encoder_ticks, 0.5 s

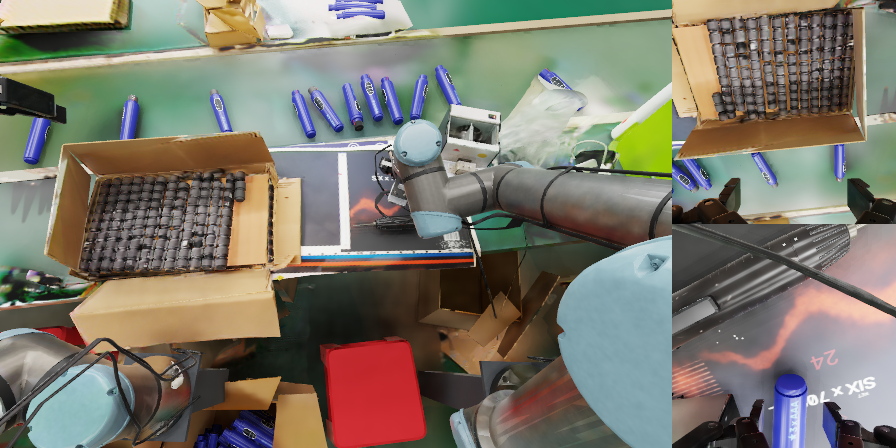R joints 106 -71 123 -159 -104 36, 509 -163 53, 35 -15 -92, 38 93 0, 53. L joints 72 -125 112 -103 -81 -16, 378 441 412, 45 2 -89, 0 100 2, 87. Camera 70 8 758, 40 1 -92, 2 -100 0
3260,1235,3451,235,865,2463,53,2864,623,3328,881,1125,1864,87

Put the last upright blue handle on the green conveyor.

3248,1287,3449,183,870,2449,53,2864,623,3328,881,1125,1864,87
